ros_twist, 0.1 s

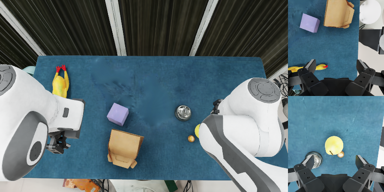R 406 -244 174, 1 -1 -100, -100 -3 -1, 85. L 335 246 310, 0 1 -100, -100 2 0, 85. Camera 215 13 890, 38 2 -92, 4 -100 0

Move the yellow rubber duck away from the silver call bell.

right_twist: {linear: {x: 0.004, y: 0.001, z: -0.034}, angular: {x: 0.00, y: 0.00, z: 0.00}}
right_gripper: {position: 0.085}
left_twist: {linear: {x: 0.000, y: 0.000, z: 0.000}, angular: {x: 0.00, y: 0.00, z: 0.00}}
left_gripper: {position: 0.085}
